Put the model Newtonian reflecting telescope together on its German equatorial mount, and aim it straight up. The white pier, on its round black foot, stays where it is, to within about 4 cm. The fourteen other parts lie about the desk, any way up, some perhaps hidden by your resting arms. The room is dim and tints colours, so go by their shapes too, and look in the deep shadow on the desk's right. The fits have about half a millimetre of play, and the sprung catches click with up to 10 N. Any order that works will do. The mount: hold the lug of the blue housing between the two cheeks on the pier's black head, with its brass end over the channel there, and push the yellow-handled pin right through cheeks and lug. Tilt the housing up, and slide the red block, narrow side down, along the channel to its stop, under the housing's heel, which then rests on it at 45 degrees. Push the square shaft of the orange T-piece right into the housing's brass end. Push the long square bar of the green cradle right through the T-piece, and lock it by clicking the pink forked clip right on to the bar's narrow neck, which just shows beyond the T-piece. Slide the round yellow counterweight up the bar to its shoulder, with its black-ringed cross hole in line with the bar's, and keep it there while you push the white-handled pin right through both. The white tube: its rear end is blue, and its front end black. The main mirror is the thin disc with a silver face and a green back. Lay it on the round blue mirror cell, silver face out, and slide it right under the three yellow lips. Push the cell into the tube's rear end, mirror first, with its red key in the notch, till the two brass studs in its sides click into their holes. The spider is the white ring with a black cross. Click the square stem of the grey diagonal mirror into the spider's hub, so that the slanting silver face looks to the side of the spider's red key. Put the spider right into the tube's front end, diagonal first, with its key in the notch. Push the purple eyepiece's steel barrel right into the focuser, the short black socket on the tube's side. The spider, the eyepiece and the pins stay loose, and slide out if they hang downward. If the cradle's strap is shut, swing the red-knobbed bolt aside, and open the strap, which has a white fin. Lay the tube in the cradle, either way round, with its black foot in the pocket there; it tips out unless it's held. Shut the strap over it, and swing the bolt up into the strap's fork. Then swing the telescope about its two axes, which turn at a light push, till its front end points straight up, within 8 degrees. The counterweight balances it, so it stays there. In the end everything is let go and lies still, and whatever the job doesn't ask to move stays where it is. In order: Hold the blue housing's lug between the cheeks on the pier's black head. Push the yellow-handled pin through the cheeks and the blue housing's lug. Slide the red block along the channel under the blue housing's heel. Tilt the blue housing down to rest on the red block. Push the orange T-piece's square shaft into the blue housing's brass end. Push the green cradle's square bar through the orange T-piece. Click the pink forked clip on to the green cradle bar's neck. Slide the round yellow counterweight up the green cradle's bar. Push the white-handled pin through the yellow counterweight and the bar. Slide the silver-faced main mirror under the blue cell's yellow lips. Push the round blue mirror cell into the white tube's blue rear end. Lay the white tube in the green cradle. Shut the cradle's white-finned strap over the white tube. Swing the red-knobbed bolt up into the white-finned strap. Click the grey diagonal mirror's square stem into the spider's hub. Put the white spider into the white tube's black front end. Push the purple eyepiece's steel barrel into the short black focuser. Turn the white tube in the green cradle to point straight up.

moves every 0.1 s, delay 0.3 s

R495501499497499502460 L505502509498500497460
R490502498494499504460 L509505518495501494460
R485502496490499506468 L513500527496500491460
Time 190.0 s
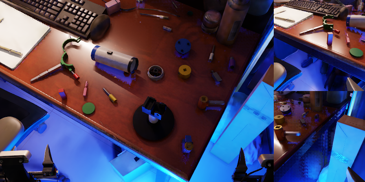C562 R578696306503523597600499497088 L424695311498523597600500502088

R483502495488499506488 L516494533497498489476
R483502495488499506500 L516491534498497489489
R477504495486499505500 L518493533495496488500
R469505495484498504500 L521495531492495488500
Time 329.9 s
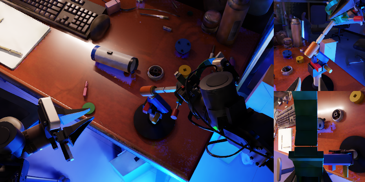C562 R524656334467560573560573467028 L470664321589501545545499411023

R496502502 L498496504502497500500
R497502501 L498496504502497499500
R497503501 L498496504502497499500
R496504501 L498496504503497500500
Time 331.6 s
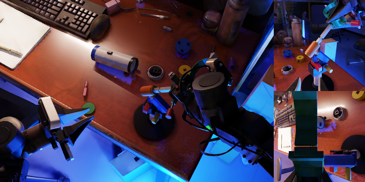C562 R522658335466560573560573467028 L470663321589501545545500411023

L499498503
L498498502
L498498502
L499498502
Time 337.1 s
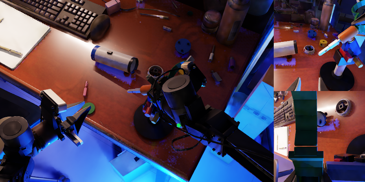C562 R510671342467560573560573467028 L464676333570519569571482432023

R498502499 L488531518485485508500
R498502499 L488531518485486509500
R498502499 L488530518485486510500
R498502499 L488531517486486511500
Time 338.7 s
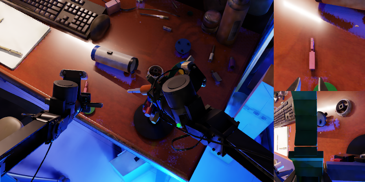C562 R510671342467560573560573467028 L452709358507571570599501488023

R498502499 L500507505
R498502499 L500505504
R498502499 L500504502
R498502499
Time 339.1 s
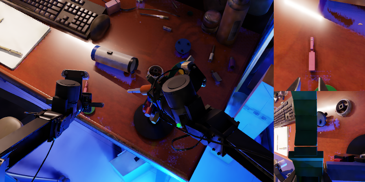C562 R510671342467560573560573467028 L452712359507572569599502488023

R498502499
R498502499
R498502500
R498502499
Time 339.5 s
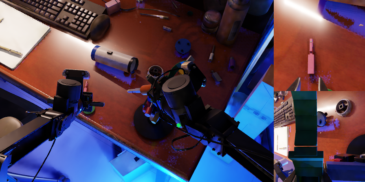C562 R510671342467560573560573467028 L452713359507572569599502488023

R498502499
R498502499
R498502499
R498502499
R498502499
R498502499
R498502499
R498502499 L500504503500499503500
R498502499 L500508506499499505500
R498502499 L499510507499498506500
R498502499 L500510507500499507500
R498502499 L500506504500499505500
R498502499 L500504505
R498502499 L500504506
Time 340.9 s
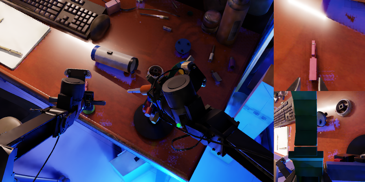C562 R510671342467560573560573467028 L452716362500573568599508491023

R498502499 L500506506
R498502499 L500505506
R498502499 L501503505
R498502499 L500502504
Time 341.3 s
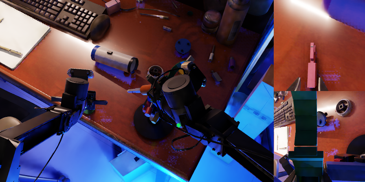C562 R510671342467560573560573467028 L452719363499574568599509492023

R498502499 L500502503
R498502499 L500501503
R498502499 L500501503
R498502499
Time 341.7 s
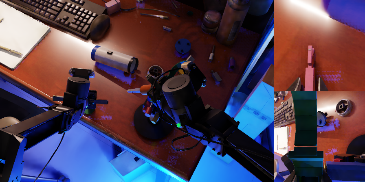C562 R510671342467560573560573467028 L452720365499573568599510492023

R498502499
R498502499
R498502499
R498502499
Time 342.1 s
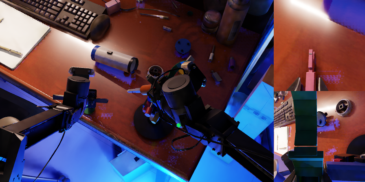C562 R510671342467560573560573467028 L452720366499573568599510492023

R498502499
R498502499
R498502499
R498502499
R498502499
R498502499
R498502499
R498502499
R498502499 L500501499500500500477
R498502499 L500501499500500500477
R498502499 L500501499500500500490
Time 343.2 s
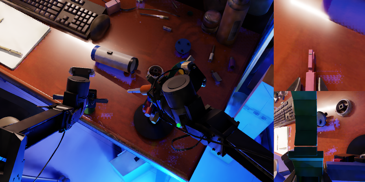C562 R510671342467560573560573467028 L452720366499573568599510491023

R498502499 L500501499500500500492
R498502499 L500501500500500500492
R498502499 L500501499500500500492
R498502499 L499500499
